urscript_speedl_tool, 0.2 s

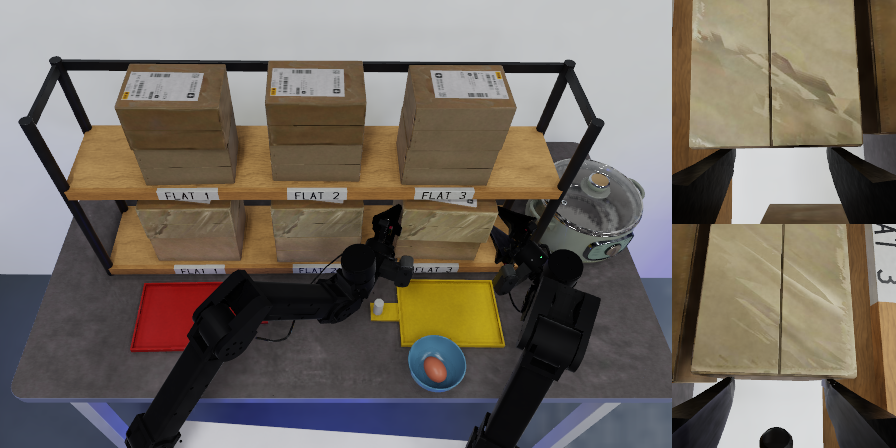R 359 882 696, -53 -8 85, -1 -100 -10, 65. L 146 886 702, 47 -7 88, -2 100 9, 65. Camera 1084, 2 79 61, 100 -2 0

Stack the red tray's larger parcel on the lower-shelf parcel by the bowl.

speedl(in_tool([-0.075, -0.023, 0.055, -0.01, 0.04, 0.00]), a=5) # right
rq_move(71) # right
speedl(in_tool([-0.032, 0.027, 0.086, -0.01, -0.09, 0.01]), a=5) # left
rq_move(70) # left
